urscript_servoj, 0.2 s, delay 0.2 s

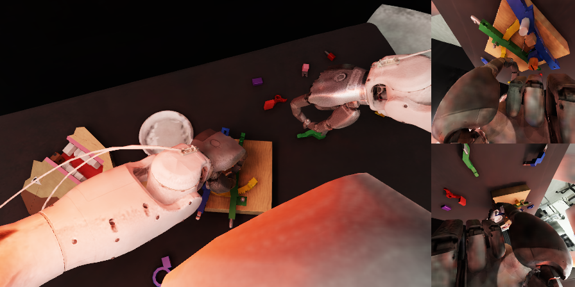R joints 68 -72 5 103 -107 7 11, 402 -235 134, -7 25 -97, -96 -27 0, 9, tips -46 -84 192, -46 -101 194, -28 -77 96, -8 -81 89, 9 -88 81. L joints 97 -29 -32 101 -90 -1 -11, 363 -56 95, -13 -19 -97, 80 -60 1, 0, tips -45 90 186, -45 96 188, -29 79 95, -10 81 92, 9 87 82. Camera 186 62 801, 34 -14 -93, -37 -93 0
servoj([1.1855, -1.2486, 0.0946, 1.7917, -1.8667, 0.1223, 0.1932]) # right
rq_move(231) # right
set_thumb([-0.046, -0.084, 0.192]) # right
set_index([-0.046, -0.101, 0.194]) # right
set_middle([-0.028, -0.077, 0.096]) # right
set_ring([-0.008, -0.081, 0.089]) # right
set_little([0.009, -0.088, 0.081]) # right
servoj([1.6955, -0.5066, -0.5653, 1.7615, -1.5728, -0.0169, -0.1921]) # left
rq_move(255) # left
set_thumb([-0.045, 0.090, 0.186]) # left
set_index([-0.045, 0.096, 0.188]) # left
set_middle([-0.029, 0.079, 0.095]) # left
set_ring([-0.010, 0.081, 0.092]) # left
set_little([0.009, 0.087, 0.082]) # left

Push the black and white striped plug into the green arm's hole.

servoj([1.1855, -1.2486, 0.0939, 1.7923, -1.8667, 0.1204, 0.1918]) # right
rq_move(255) # right
servoj([1.6092, -0.4684, -0.5730, 1.6862, -1.5724, -0.0749, -0.2179]) # left
